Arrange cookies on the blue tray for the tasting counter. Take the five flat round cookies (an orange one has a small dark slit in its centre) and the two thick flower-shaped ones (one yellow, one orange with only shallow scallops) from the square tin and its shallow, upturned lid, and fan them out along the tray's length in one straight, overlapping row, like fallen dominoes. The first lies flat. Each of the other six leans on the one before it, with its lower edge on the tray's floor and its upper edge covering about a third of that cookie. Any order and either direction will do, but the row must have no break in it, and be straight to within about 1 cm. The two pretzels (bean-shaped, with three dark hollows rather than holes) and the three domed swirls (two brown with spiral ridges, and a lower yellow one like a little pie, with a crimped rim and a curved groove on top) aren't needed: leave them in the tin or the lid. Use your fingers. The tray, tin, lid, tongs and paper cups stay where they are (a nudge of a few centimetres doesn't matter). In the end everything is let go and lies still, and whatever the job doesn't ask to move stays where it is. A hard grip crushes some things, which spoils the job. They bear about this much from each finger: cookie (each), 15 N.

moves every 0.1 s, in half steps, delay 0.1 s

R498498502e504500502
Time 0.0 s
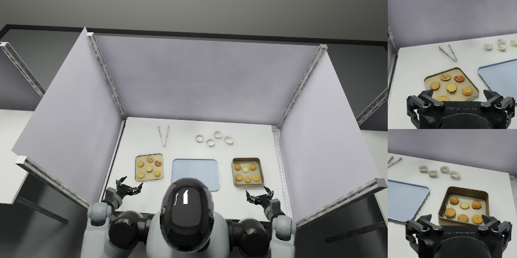C556 R586804357483558580597497522103e575763211 L421803369529555578594500465102e408757220

R493494510502496500500e514500505
R483486521504490500500e533502512
R474478530504486500500e549502519
R466474536506482500500e564500527
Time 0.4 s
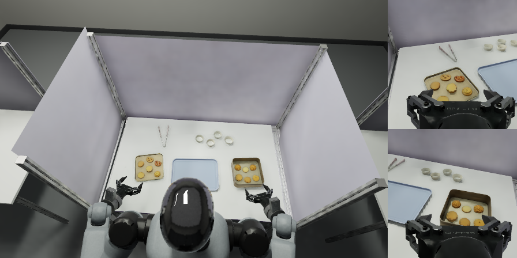C556 R584802359480556580596497526103e579763213 L421803369529555578594500465102e408757220

R458468542506478500500e576496534
R452466545506476498500e589492545
R445462547506474496500e597486553
R436462544506470498500e602478562
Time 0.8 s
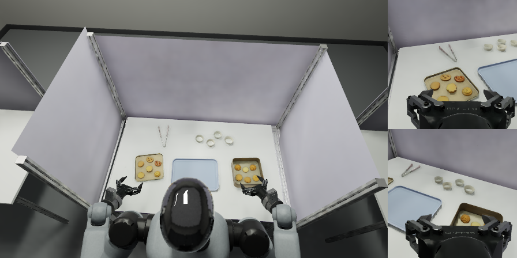C556 R575795368468553578591495541103e595762221 L421803369529555578594500465102e408757220

R434462538504468496500e606468572
R434464534502468492500e607458582
R431466528499466490500e605446590
R435472520497466490500e600432597
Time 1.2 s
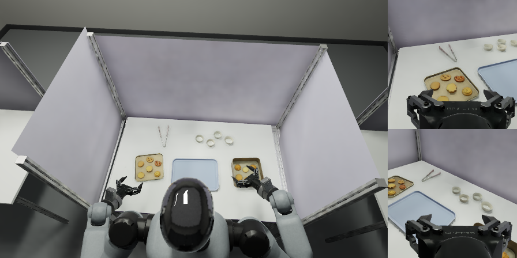C556 R561787375452552571580492560103e616754236 L421803369529555578594500465102e408757220

R441478513495468486500e590416601
R446484507495470482500e580404604
R452490503493472480500e566392606
R462496498491474478500e552380605
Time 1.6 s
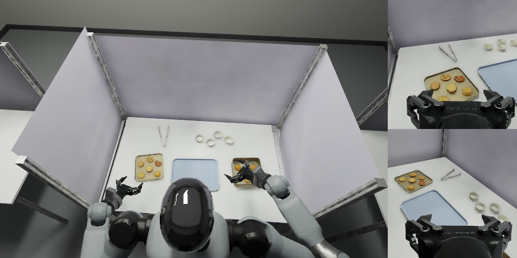C556 R548782377443559557563488576103e633737256 L421803369529555578594500465102e408757220

R476500495491476476500e536370602
R488504495488480473500e519364597
R498508494488484471500e503360594
R512506495490486468500e484356581
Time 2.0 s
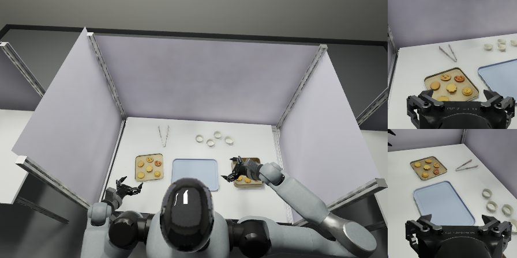C556 R543782376446573542548486586103e640711276 L421803369529555578594500465102e408757220

R524506497490490468500e470358570
R532504500490494466500e457362562
R540502504492498466500e445370553
R546498505494500466500e436378542
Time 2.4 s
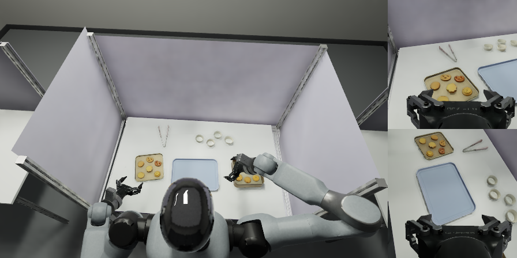C556 R547783375461586533540483590103e633683290 L421803369529555578594500465102e408757220

R552496507496502468500e430388530
R555492509498504470500e427398522
R553488509498506472500e427412516
R549484509499506474500e429424512
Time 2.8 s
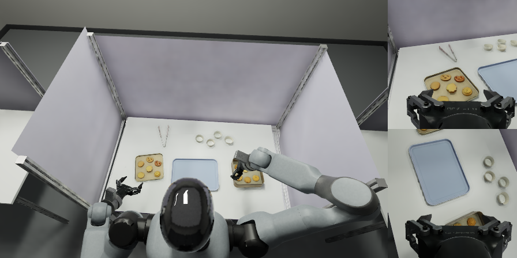C556 R557782376480593531537478590103e620661297 L421803369529555578594500465102e408757220

R547484509501506478500e434436508
R543484510501506480500e442448503
R535486508501504484500e454462503
R525488509501502488500e466474500
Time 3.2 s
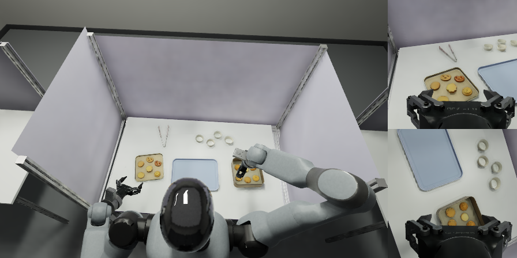C556 R565779377496595531537473589103e608649299 L421803369529555578594500465102e408757220

R516492503500502494500e480484499
R508496504e490492499
R504498502
hold
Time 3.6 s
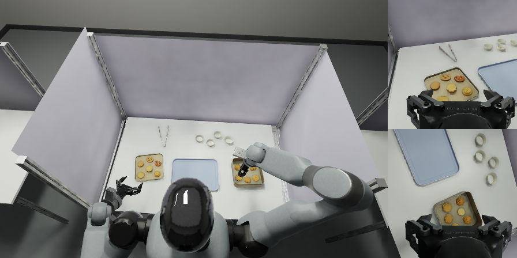C556 R567778378500595531537471588103e604646299 L421803369529555578594500465102e408757220

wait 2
L504498504e496502502
L519490515504506498500e483506513
L540476532508512496500e464510528
L558466543510518495500e446516543
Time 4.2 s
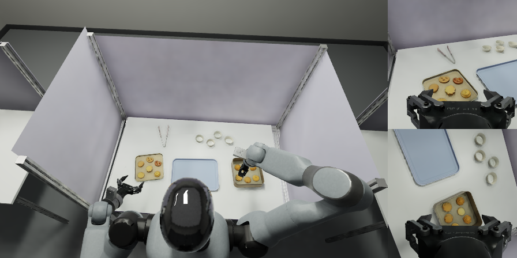C556 R568778378500595531537471588103e604646299 L423801371532554578593499463102e405758222

L575458550510522495500e433516558
L587452551512526495500e422514572
L599446549512530497500e415508587
L607444542510532499500e409500601
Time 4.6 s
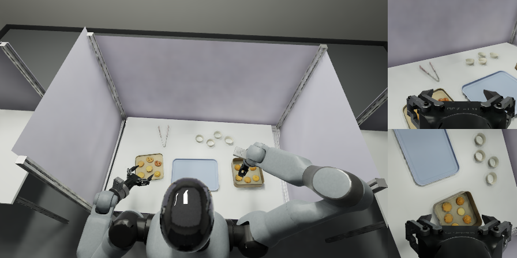C556 R568778378500595531537471588103e604646299 L440792381546547575585500448102e391760235

L610446534510534501500e408488615
L611450522508536504500e411472623
L603456510506536508500e415454629
L588468501505534514500e423434630
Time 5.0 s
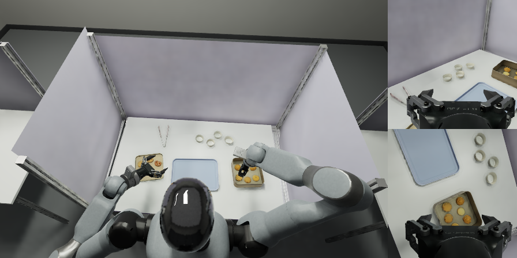C556 R568778378500595531537471588103e603646299 L462781387563543564570505428102e373755258

L574482494501532520500e433414628
L554492491499528524500e445398623
L530504492500522528500e460382608
L508514494500516530500e473370592
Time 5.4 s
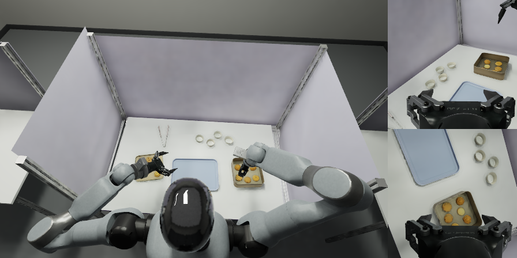C556 R568778378500595531537471588103e603646299 L476778385569552550551514415102e360737284

L484516499498512534500e486360577
L464516504498506536500e499358560
L451514511500502536500e512366543
L425512516500494536500e521362521
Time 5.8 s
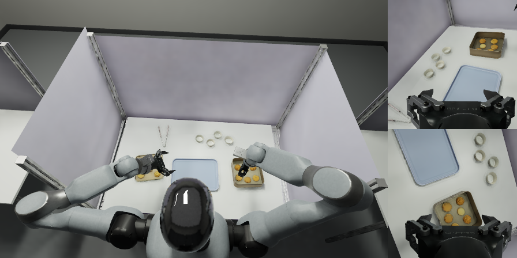C556 R568778378500595531537471588103e603646299 L473781385558568544540523411102e357709299

L417502523504492534500e529370508
L417498521504490532500e534388498
L421492520504488528500e536402494
L427488518503488524500e533418488
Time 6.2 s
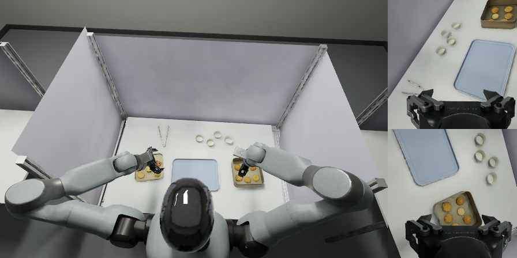C556 R568778378500595531537471588103e603646299 L456781389538579548539534414102e363684301

L439488513503490518500e529436486
L453488511503492514500e521456487
L472492506502496508500e514474491
L488496503e506490496
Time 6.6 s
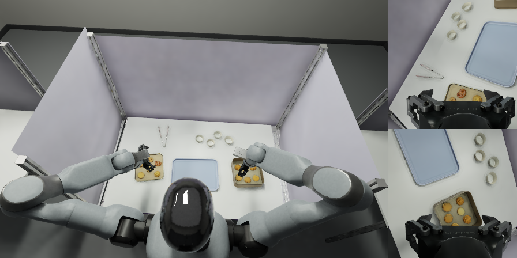C556 R568778378500595531537471588103e603646299 L445779392525582552540540417102e368672299

hold
hold
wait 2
L494506504498500502500e504494506
L479520511496500506500e515480519
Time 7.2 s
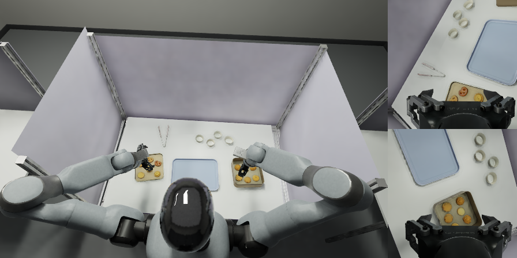C556 R568778378500595531537471588103e603646299 L444779392524582552540541418102e370670300

L455542521495502510500e530464538
L433562528491506517500e547452559
L415580529485510523500e565448585
L412588531483518527500e582454606
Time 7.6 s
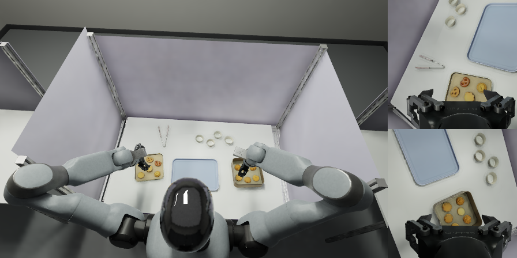C556 R568778378500595531537471588103e603646299 L435788396519586547532540414102e377663309

L413598527482526529500e595468623
L423604516478532529500e606488634
L436608506476538529500e612512638
L454606499473544526500e613534632
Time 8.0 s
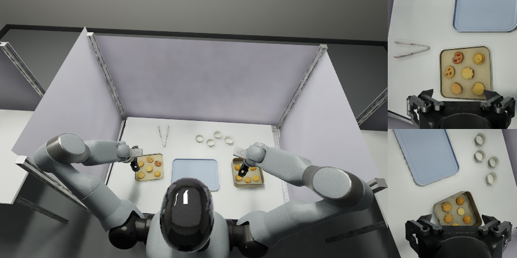C556 R568778378500595531537471588103e603646299 L420808399509595530505530405102e397658334

L471604488469546520500e611554620
L485596483471544518500e602564603
L493582480475538513500e585564579
L501562480480528509500e563554555
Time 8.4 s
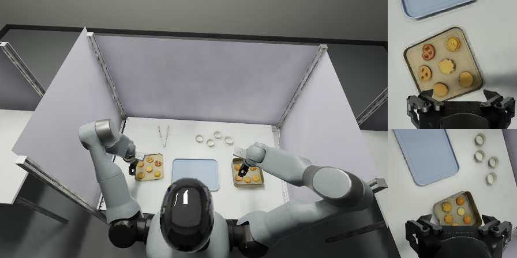C556 R568778378500595531537471588103e603646299 L417829395503600508470508405102e418667356

L499536490488516505500e538534530
L500514498496506502500e515514511
L494504502
hold
